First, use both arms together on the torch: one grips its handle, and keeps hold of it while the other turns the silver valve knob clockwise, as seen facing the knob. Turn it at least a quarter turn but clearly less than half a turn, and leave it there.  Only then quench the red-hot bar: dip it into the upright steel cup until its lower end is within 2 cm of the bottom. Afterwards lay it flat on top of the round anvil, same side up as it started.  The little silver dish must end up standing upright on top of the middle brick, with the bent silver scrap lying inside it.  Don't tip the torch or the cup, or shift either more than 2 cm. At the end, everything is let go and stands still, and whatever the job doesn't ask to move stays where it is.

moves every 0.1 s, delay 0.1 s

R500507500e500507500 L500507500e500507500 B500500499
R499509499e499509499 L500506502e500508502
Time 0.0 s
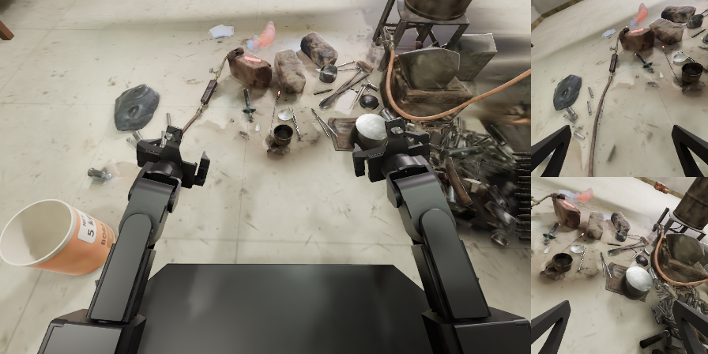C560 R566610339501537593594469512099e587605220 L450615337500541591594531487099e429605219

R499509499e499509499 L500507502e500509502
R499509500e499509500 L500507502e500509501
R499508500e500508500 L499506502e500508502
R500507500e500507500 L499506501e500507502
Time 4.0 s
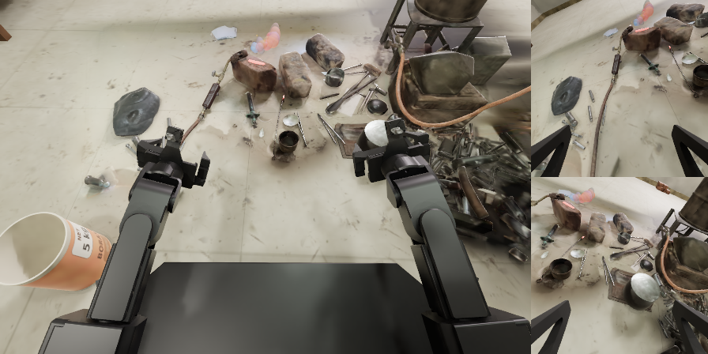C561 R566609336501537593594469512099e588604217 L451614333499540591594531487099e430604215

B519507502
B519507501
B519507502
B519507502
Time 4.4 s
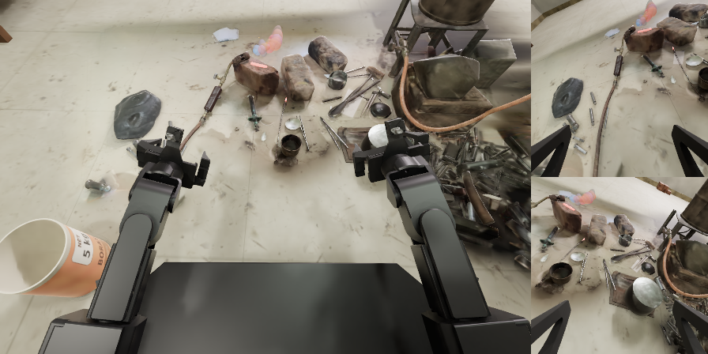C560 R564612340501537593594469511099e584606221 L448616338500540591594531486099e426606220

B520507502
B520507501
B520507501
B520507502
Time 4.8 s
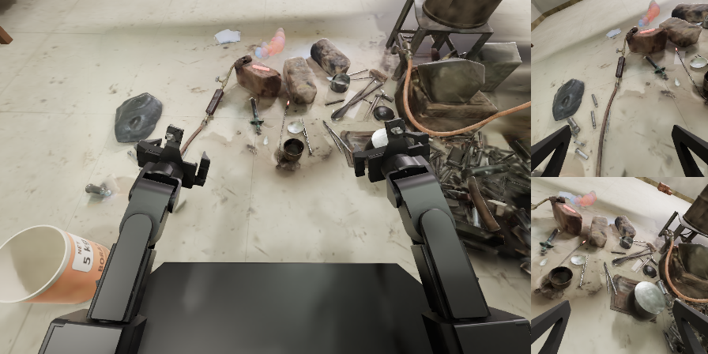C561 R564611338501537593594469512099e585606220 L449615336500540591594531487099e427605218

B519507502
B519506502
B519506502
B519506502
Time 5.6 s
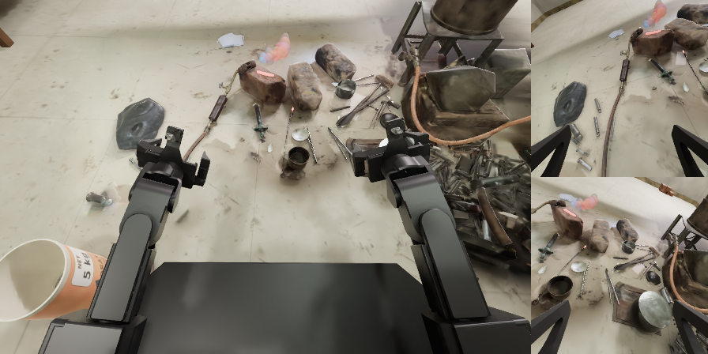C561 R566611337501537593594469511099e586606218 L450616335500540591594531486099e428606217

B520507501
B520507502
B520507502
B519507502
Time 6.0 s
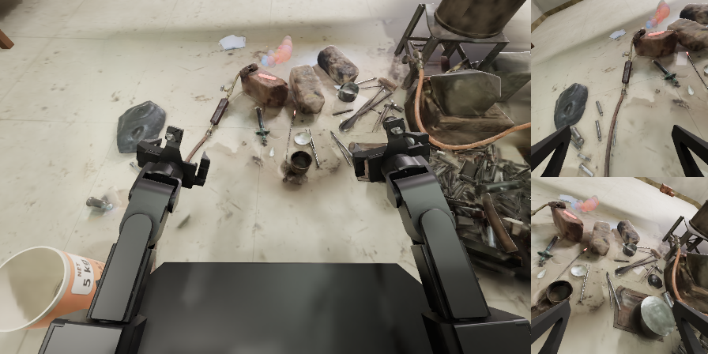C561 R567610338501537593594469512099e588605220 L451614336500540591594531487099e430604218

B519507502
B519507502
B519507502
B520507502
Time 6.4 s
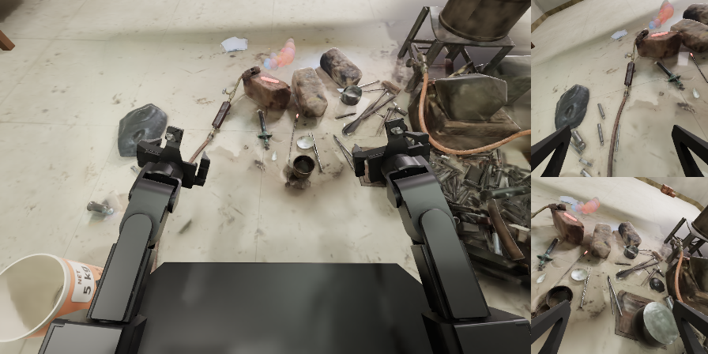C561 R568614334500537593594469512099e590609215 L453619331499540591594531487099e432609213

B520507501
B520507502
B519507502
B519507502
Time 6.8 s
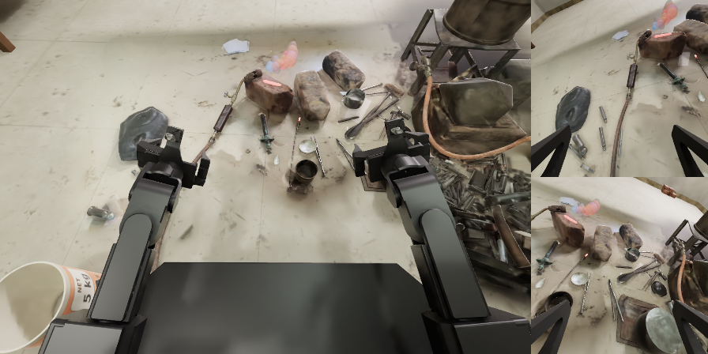C561 R561609334502537593594469510099e580604215 L446614333501540591594531485099e422604216

B519507502
B519506502
B520506502
B520507501
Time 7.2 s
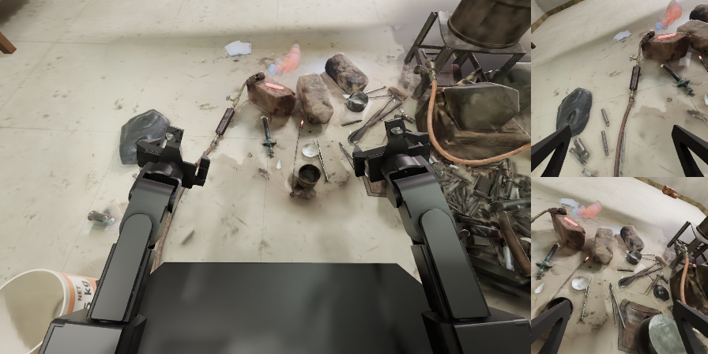C561 R566611335500537593594469512099e587606217 L450615333499540591594531487099e429605214

B520507501
B519507502
B519507502
B519507502
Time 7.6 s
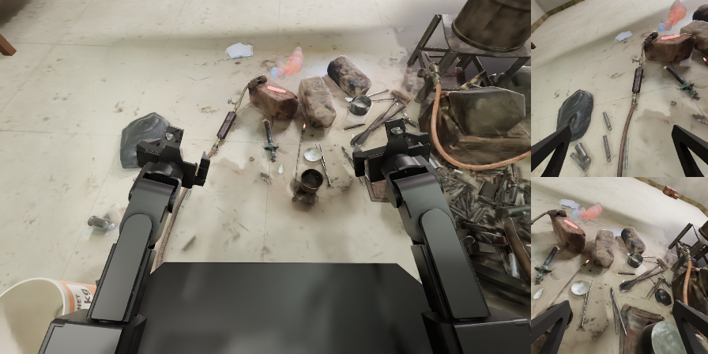C561 R562610336502537593594469511099e582605217 L446615335500540591594531486099e424605217

B519507502
B519507502
B520507501
B520507502
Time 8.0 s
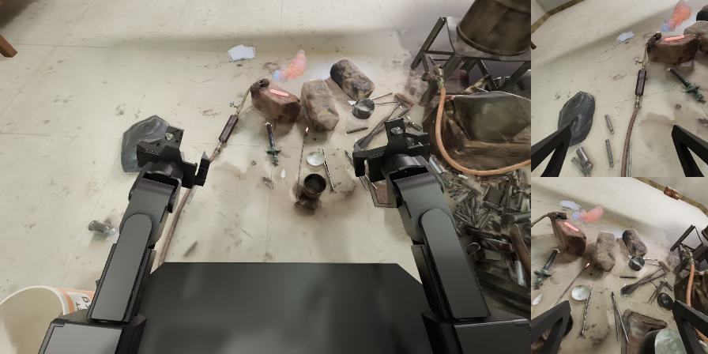C561 R566610341502537593594469511099e586605222 L451615340501540591594531486099e428605222

B520507502
B520507502
B519507502
B519507502
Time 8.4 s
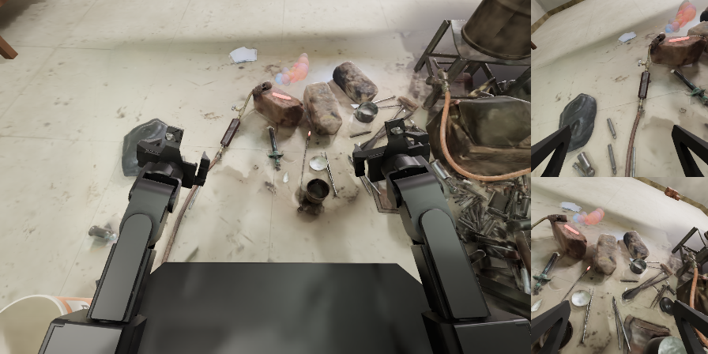C561 R563607339502537593594469511099e583601221 L447611338500540591594531486099e425601220

B519506502
B519506502
B519506501
B519507501
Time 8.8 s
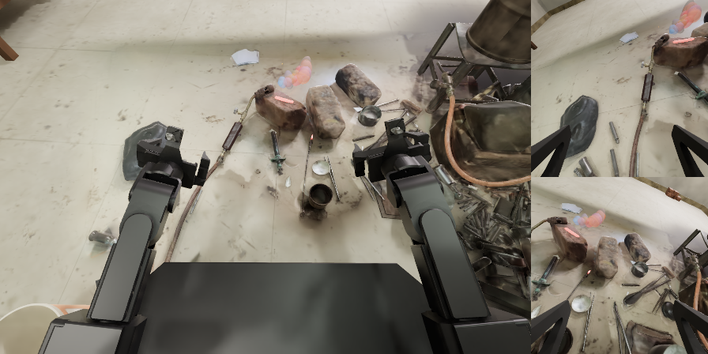C561 R567611339501537593594469511099e587606221 L451615338500540591594531486099e429605219

B520507502
B520507502
B520507502
B520507502
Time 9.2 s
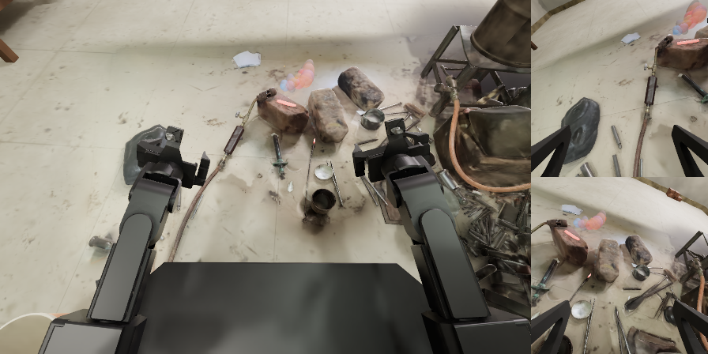C561 R561609337502537593594469510099e581604218 L446614336501540591594531486099e423604218

B519507502
B519507502
B519507502
B519507501
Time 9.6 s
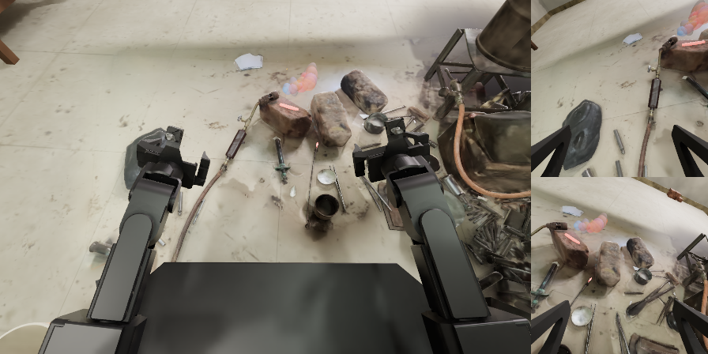C561 R570611333501537593594469511099e590605214 L454615332500540591594531486099e432605214

B520507501
B520507502
B520507502
B520507502
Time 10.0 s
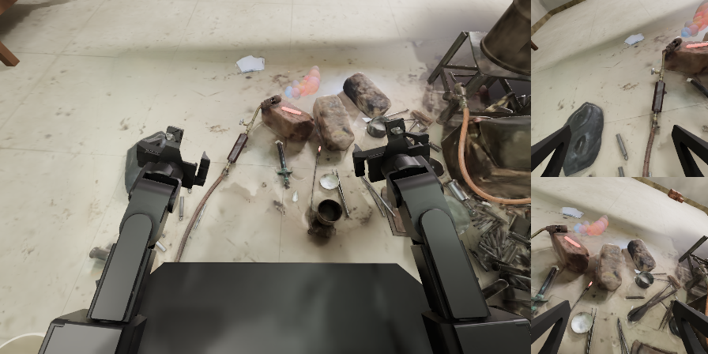C561 R562611337502537593594469511099e582606219 L447615336500540591594531486099e424605218

B519507502
B519507502
B519506502
B519506501
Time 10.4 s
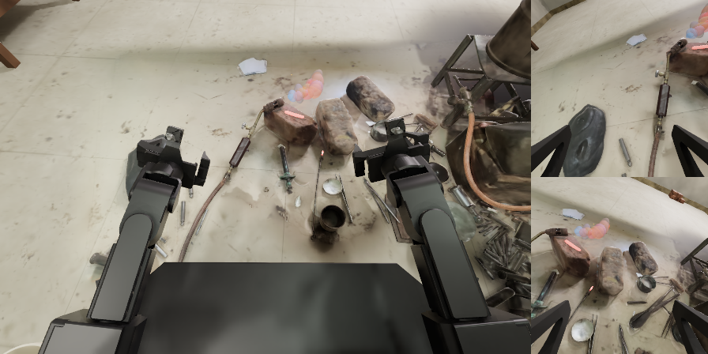C561 R565612333502537593594469510099e585606215 L450616333501540591594531485099e427606215

B519506501
B520507502
B520507502
B520507502
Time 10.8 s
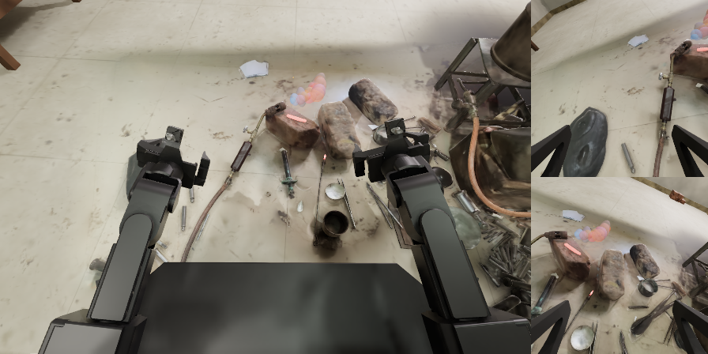C560 R565610338501537593594469511099e585605220 L449615337500540591594531486099e427605219

B520507502
B519507502
B519507502
B519507502
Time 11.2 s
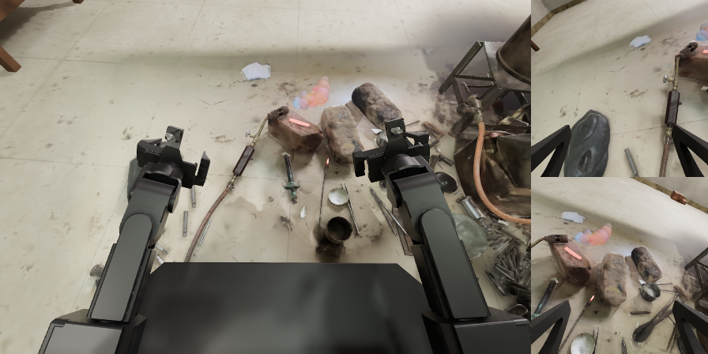C561 R563610338500537593594469513099e585605220 L448614335499540591594531488099e427604216

B519507502
B520507501
B520507501
B520507502
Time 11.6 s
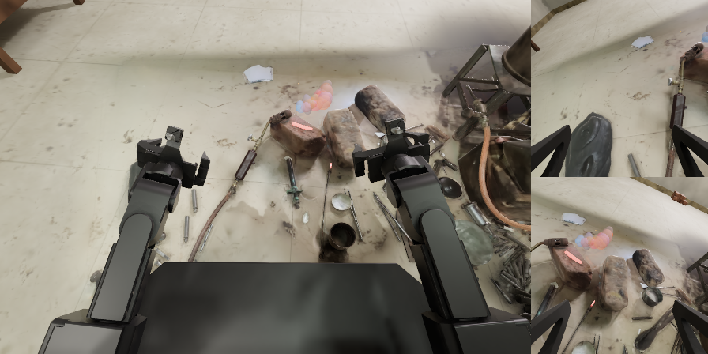C561 R564610336502537593594469510099e584605217 L449615336501540591594531485099e426605218

B520507502
B519507502
B519507502
B519507502
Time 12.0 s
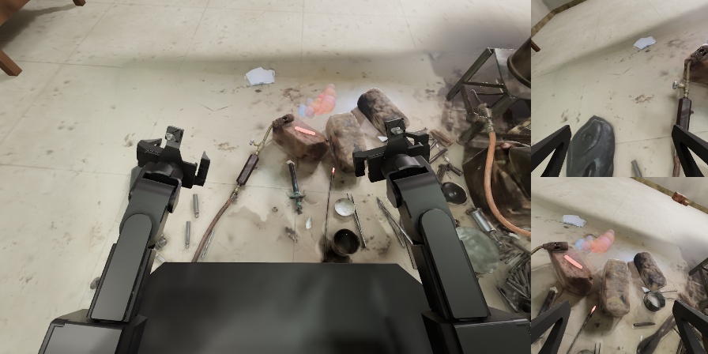C561 R564610336502537593594469511099e584604218 L448614335500540591594531486099e426604217

B519506502
B520506502
B520506502
B515505501
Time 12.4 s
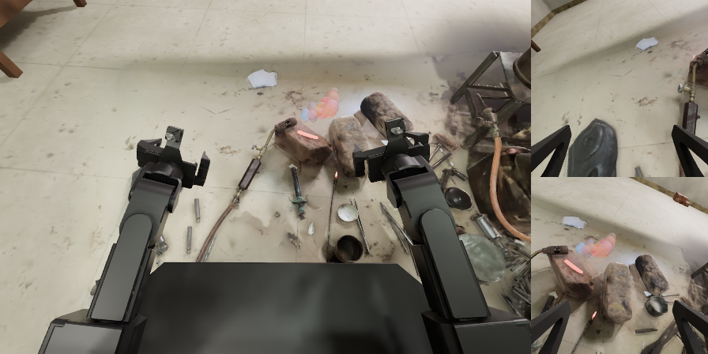C560 R560612337502537593594469510099e579607218 L445616337501540591594531485099e421606219

B510504501
B505503500
hold
hold
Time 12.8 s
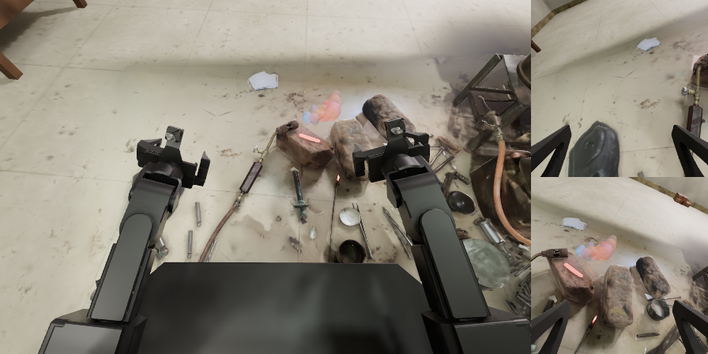C561 R567611336502537593594469510099e585606218 L451616336501540591594531485099e427606219

hold
B504504500
B508507500
B511510499
B513512499
B510510500
B507507500
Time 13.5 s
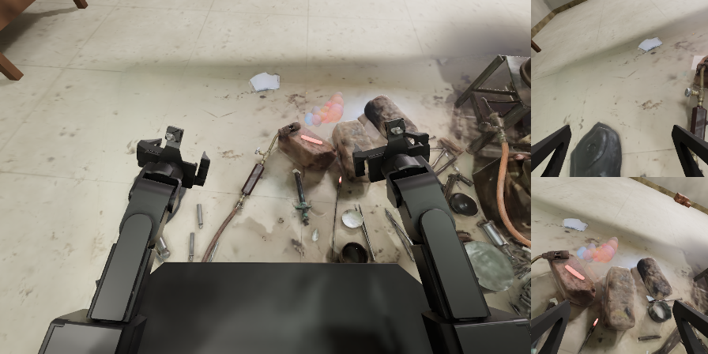C561 R564610335502537593594469510099e584605216 L449615335501540591594531485099e426605217

B504504500
hold
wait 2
R494505500500496496500 L500501501495498494500
R489508501500493492500 L500500501489497488500
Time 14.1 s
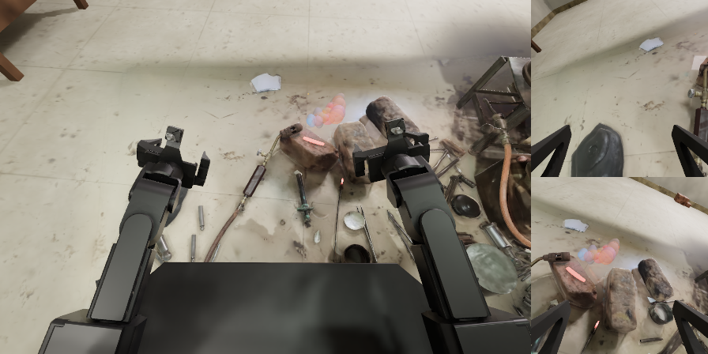C561 R565608341501537593594469511099e586603222 L450614339500542591594530486099e428603222

R481515501500487487495 L500493504485494480500
R477519502500484483495 L499486508482492475500
R476521503500483481494 L499481510482492474493
R473519504501482482500 L497483510482492475493
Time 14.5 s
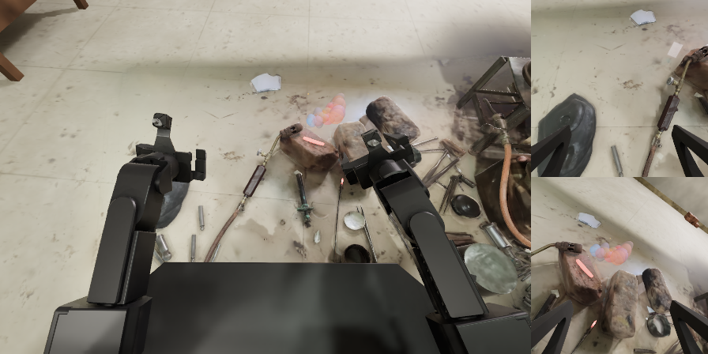C561 R556615341490537592581449529093e591601225 L450616338512569572599491492096e433605229

R473520504500481481494 L496487508481491475494
R475521503500481481495 L498490508480491474500
R475520504501482481493 L499494508478491473500
R475521503501482481500 L498495508478492473500e486491535
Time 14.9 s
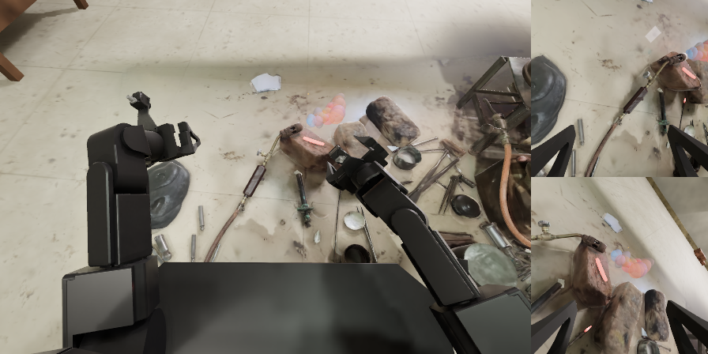C561 R546621342478540589559433545086e596599232 L450612339529580553591460509091e435604241

R472523502500482481495 L498495508478492473494e445478530
R473523502500482480500 L491499504476494479494
R472525501501482481495 L483502504476494483494
R471526500501482481500 L496501507477494477500
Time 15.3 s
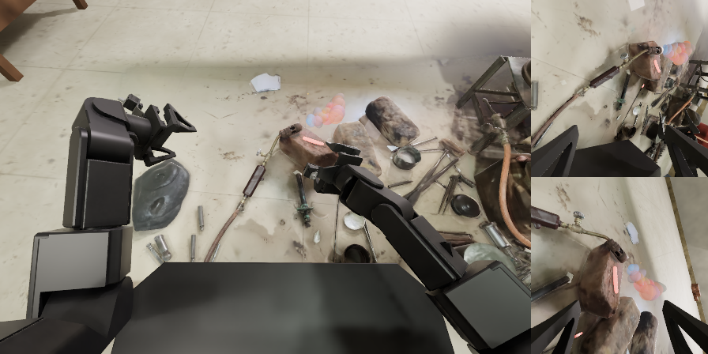C561 R533630342466547582523420555079e598596244 L451609341561573530561432541084e422597254

R471531498500482481495 L506519514479495480494
R469531498500482481500 L511534521480495483500
R467533497500482481500 L521545526487496489495e511494528
R462532496500482483500 L533550527494498494500e515495527
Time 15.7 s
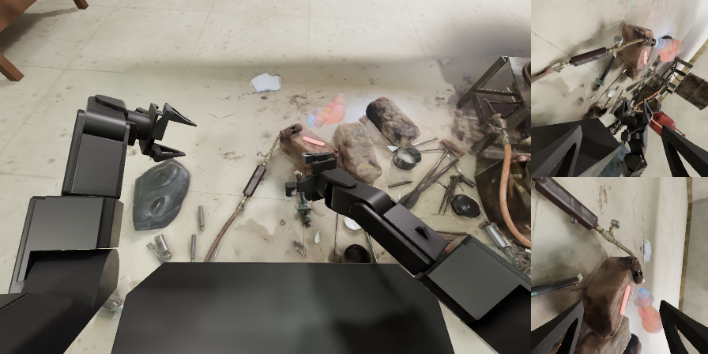C561 R523642341461557573486418556074e595594256 L457618350577560520539430560077e420592264

R460533495500482483500 L529554523497501502500
R463533495501483483500 L532554523498501502500
R464534495500483483495 L536552523499502502500
R465535494500483482495 L533552523499501503500
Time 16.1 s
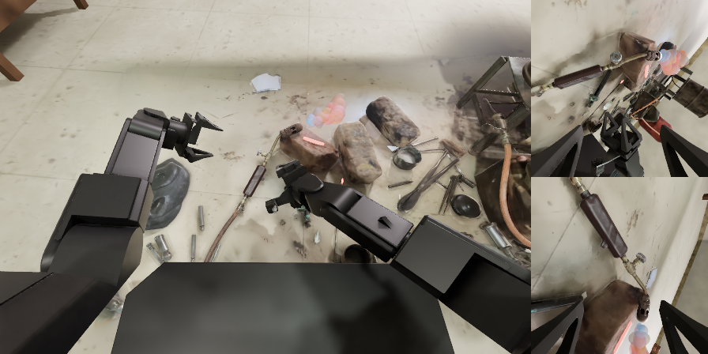C561 R510653339459564565458424549073e587593266 L467635359576562520542430558076e428590273

R465533496501483482495 L532553521499497506490
R465533495500483482500 L534553517499494509490
R469531496500485484500 L536541504500488514483
R472528497501486485500 L534528494501483518489
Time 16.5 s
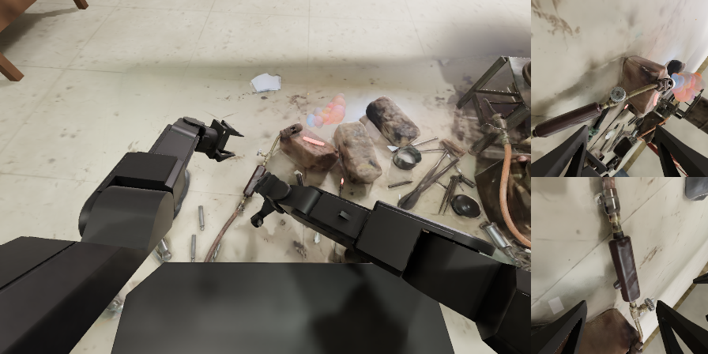C561 R496665337461574555431437536067e573592277 L479653369565570529546433559062e440586284

R483521499501490489500 L529510495506488513490
R490515500501494492500 L525503496505492508500
R497507503501497495500 L509496504504496505500
R498502503 L504489508504499500500
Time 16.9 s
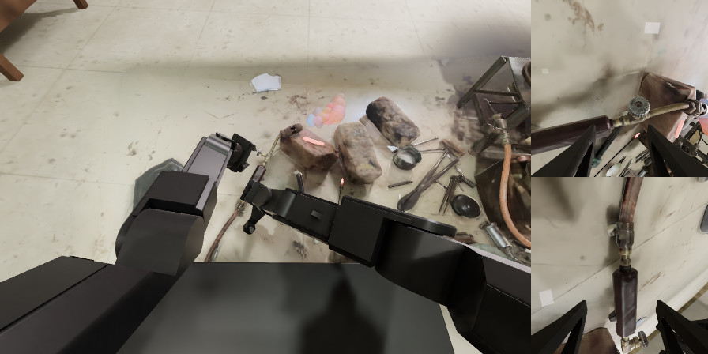C561 R490673335465579550420447527067e562590281 L489661366544580540547441566050e450593278

R497498504 L500494505
R496497503 L499496503
R496498502 L499496503
R496498502 L499496504
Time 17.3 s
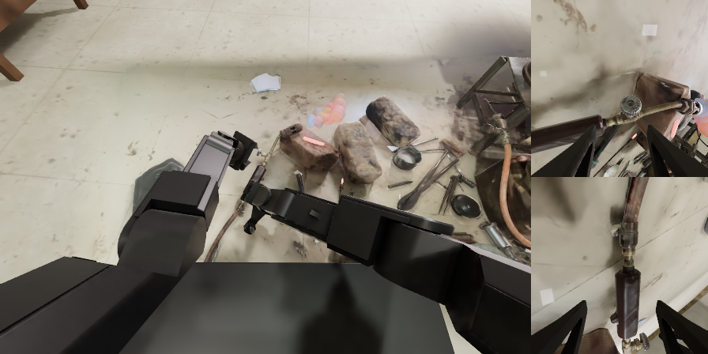C561 R490673335465579551419447527067e561590282 L489660366544580541547440565050e451593278

R497498502 L499497503
hold
hold
hold
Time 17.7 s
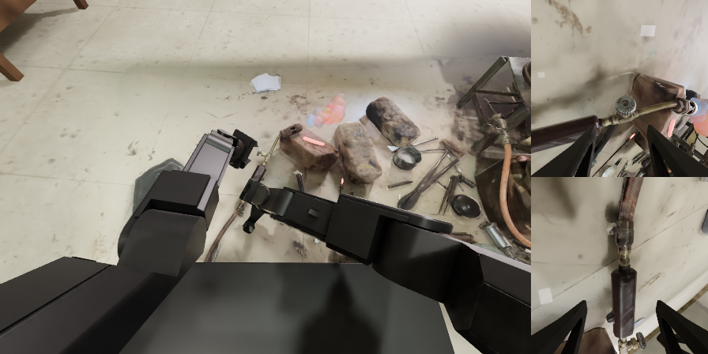C561 R489672336465579551419447526067e560590282 L489659367545579542547440565050e451593278

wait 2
R497505503
R494509506501499501500
R494513508
R497515508
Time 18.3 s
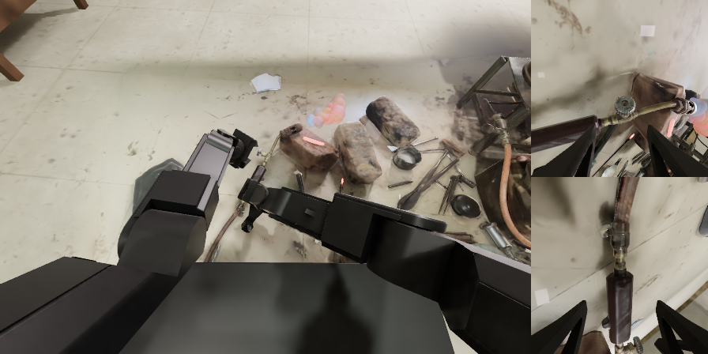C561 R486674338463577551420445524067e557589283 L489659367545579542547439565050e451593278

R502512505
R503510505500501499500
R501509504
R500510505500500500500
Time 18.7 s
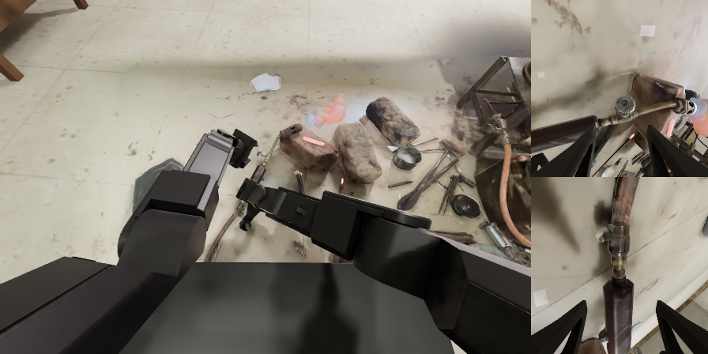C561 R486678340463578551420446524067e551588284 L489659367545579542547439565050e451593278

R499507503
R501507503
R501508504
R499508504
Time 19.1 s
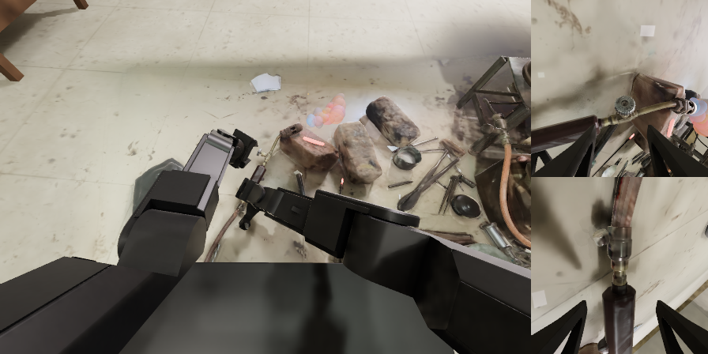C561 R485679341462577551420445524067e547588284 L489659367545579542547439565050e451593278

R500507504
R502505502
R505504501
R503503500
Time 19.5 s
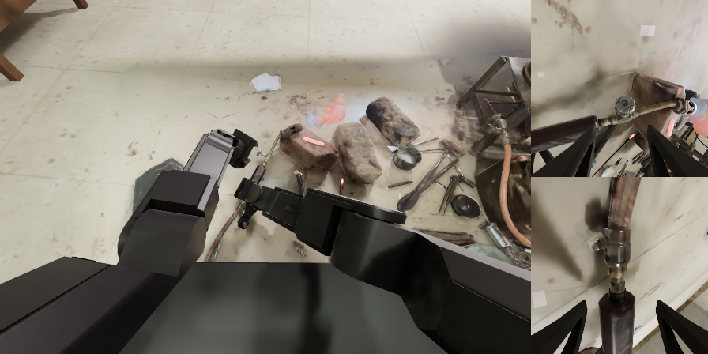C561 R483681342462577551420445524067e542586285 L489659367545579542547439565050e451593278

R503502500
R503502500
hold
R501501500
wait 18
R500501500501499500460
